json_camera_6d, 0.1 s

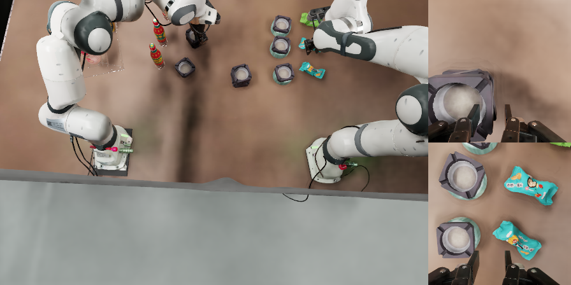R 449 -417 1120, 0 18 98, 98 -19 3, 36. L -77 -521 1254, 0 21 98, 56 81 -18, 36. Camera 1210, 0 -18 -98
{"right": {"position": [0.449, -0.417, 1.120], "rotation": [-0.190, -0.966, 0.174, 0.982, -0.187, 0.033], "gripper": 0.036}, "left": {"position": [-0.077, -0.521, 1.254], "rotation": [0.830, -0.546, 0.117, 0.558, 0.811, -0.176], "gripper": 0.036}}

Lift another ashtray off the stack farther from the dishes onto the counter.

{"right": {"position": [0.449, -0.417, 1.119], "rotation": [-0.191, -0.966, 0.174, 0.982, -0.189, 0.032], "gripper": 0.035}, "left": {"position": [-0.074, -0.528, 1.258], "rotation": [0.820, -0.564, 0.096, 0.572, 0.806, -0.151], "gripper": 0.032}}
